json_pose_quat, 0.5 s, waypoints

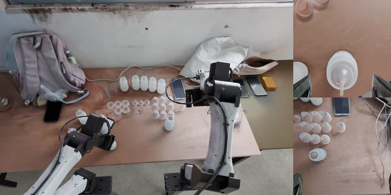R 267 -276 325, 48 -2 -88, 0 -100 2, 98. L 189 144 133, 38 -17 -91, -42 -91 -1, 67. Camera -116 -43 933, 55 -2 -83, -5 -100 -1
{"right": {"position": [0.267, -0.276, 0.325], "rotation": [0.010, 0.969, 0.002, 0.248], "gripper": 0.098}, "left": {"position": [0.189, 0.144, 0.133], "rotation": [0.044, 0.953, -0.213, 0.210], "gripper": 0.067}}

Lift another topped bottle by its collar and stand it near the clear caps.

{"left": {"position": [0.194, 0.142, 0.113], "rotation": [0.045, 0.955, -0.209, 0.207], "gripper": 0.063}}
